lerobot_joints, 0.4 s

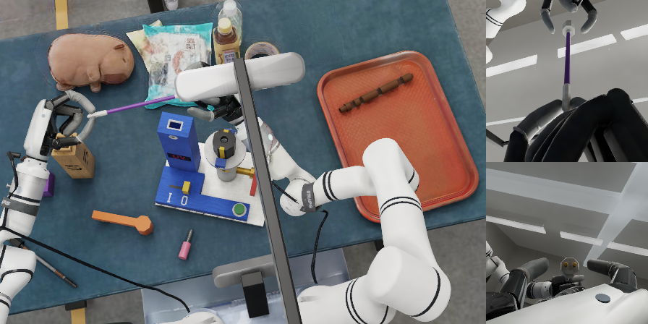R joints 60 -108 22 -72 -77 80 72, 423 39 417, -20 71 68, 96 2 26, 49, tips 1 90 131, -12 132 153, -14 79 83, -30 81 74, -49 81 77. L joints -5 -81 -65 -89 -41 -40 81, 419 213 422, -8 -94 33, 96 1 27, 7, tips 2 96 114, 26 107 140, 27 71 84, 38 79 72, 51 86 60. Camera -53 46 1417, 31 -7 -95, -22 -98 0
{"right_j1.pos": 59.9, "right_j2.pos": -107.8, "right_j3.pos": 22.0, "right_j4.pos": -72.4, "right_j5.pos": -77.4, "right_j6.pos": 79.6, "right_j7.pos": 72.3, "right_grip.pos": 47, "right_thumb_x.pos": 0.6, "right_thumb_y.pos": 90.0, "right_thumb_z.pos": 131.0, "right_index_x.pos": -12.4, "right_index_y.pos": 132.1, "right_index_z.pos": 152.7, "right_middle_x.pos": -14.4, "right_middle_y.pos": 78.7, "right_middle_z.pos": 82.8, "right_ring_x.pos": -30.3, "right_ring_y.pos": 81.0, "right_ring_z.pos": 74.0, "right_little_x.pos": -49.2, "right_little_y.pos": 80.7, "right_little_z.pos": 76.8, "left_j1.pos": -4.9, "left_j2.pos": -80.7, "left_j3.pos": -65.3, "left_j4.pos": -88.6, "left_j5.pos": -41.0, "left_j6.pos": -39.6, "left_j7.pos": 80.6, "left_grip.pos": 6, "left_thumb_x.pos": 1.7, "left_thumb_y.pos": 96.0, "left_thumb_z.pos": 114.1, "left_index_x.pos": 26.0, "left_index_y.pos": 106.7, "left_index_z.pos": 139.8, "left_middle_x.pos": 27.3, "left_middle_y.pos": 71.1, "left_middle_z.pos": 84.1, "left_ring_x.pos": 37.9, "left_ring_y.pos": 79.3, "left_ring_z.pos": 71.8, "left_little_x.pos": 51.1, "left_little_y.pos": 85.8, "left_little_z.pos": 59.5}

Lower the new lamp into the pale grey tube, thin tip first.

{"right_j1.pos": 60.3, "right_j2.pos": -107.7, "right_j3.pos": 22.5, "right_j4.pos": -73.5, "right_j5.pos": -76.7, "right_j6.pos": 79.5, "right_j7.pos": 70.8, "right_grip.pos": 0, "right_thumb_x.pos": 2.5, "right_thumb_y.pos": 97.4, "right_thumb_z.pos": 120.8, "right_index_x.pos": -12.5, "right_index_y.pos": 117.3, "right_index_z.pos": 149.5, "right_middle_x.pos": -14.4, "right_middle_y.pos": 78.6, "right_middle_z.pos": 82.9, "right_ring_x.pos": -30.3, "right_ring_y.pos": 81.0, "right_ring_z.pos": 74.0, "right_little_x.pos": -49.2, "right_little_y.pos": 80.7, "right_little_z.pos": 76.8, "left_j1.pos": -5.0, "left_j2.pos": -80.7, "left_j3.pos": -65.2, "left_j4.pos": -88.6, "left_j5.pos": -40.8, "left_j6.pos": -39.7, "left_j7.pos": 80.6, "left_grip.pos": 0, "left_thumb_x.pos": 1.8, "left_thumb_y.pos": 95.9, "left_thumb_z.pos": 114.4, "left_index_x.pos": 26.0, "left_index_y.pos": 106.8, "left_index_z.pos": 139.9, "left_middle_x.pos": 27.3, "left_middle_y.pos": 71.1, "left_middle_z.pos": 84.1, "left_ring_x.pos": 37.9, "left_ring_y.pos": 79.3, "left_ring_z.pos": 71.8, "left_little_x.pos": 51.2, "left_little_y.pos": 85.8, "left_little_z.pos": 59.6}
